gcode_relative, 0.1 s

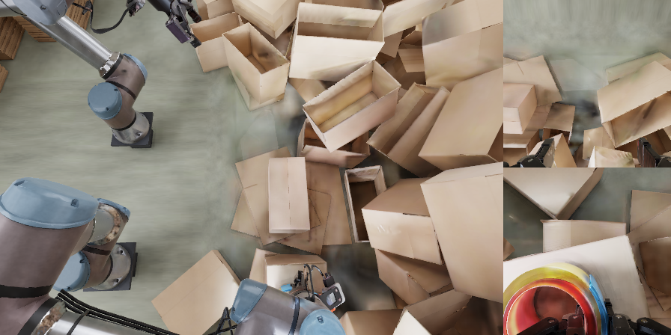R 633 -354 280, 3 9 -100, 23 97 9, 23. L 378 344 534, 49 1 -87, -2 100 0, 87. Camera 513 -247 1047, 1 33 -94, 100 -2 0

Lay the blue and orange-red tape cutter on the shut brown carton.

T1 G91 G1 X0.1 Y0.0 Z6.2 A-0.1 B0.0 C0.0 S0.0
